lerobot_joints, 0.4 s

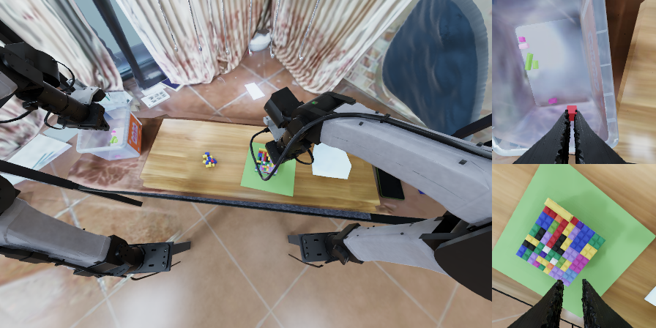R joints 31 93 71 -58 2 10, 279 -148 99, 16 5 -99, 34 -94 1, 19. L joints 16 111 98 -64 1 17, 404 426 126, 22 5 -97, -2 -100 -5, 6. Camera 60 -23 555, 40 -4 -92, -5 -100 2
{"right_j1.pos": 31.2, "right_j2.pos": 93.4, "right_j3.pos": 71.2, "right_j4.pos": -58.4, "right_j5.pos": 2.2, "right_j6.pos": 10.5, "right_grip.pos": 21, "left_j1.pos": 15.9, "left_j2.pos": 110.7, "left_j3.pos": 97.9, "left_j4.pos": -64.0, "left_j5.pos": 0.7, "left_j6.pos": 17.1, "left_grip.pos": 7}

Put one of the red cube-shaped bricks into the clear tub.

{"right_j1.pos": 31.2, "right_j2.pos": 93.4, "right_j3.pos": 71.2, "right_j4.pos": -58.4, "right_j5.pos": 2.2, "right_j6.pos": 10.5, "right_grip.pos": 20, "left_j1.pos": 19.2, "left_j2.pos": 114.2, "left_j3.pos": 103.6, "left_j4.pos": -63.2, "left_j5.pos": 3.2, "left_j6.pos": 10.5, "left_grip.pos": 4}
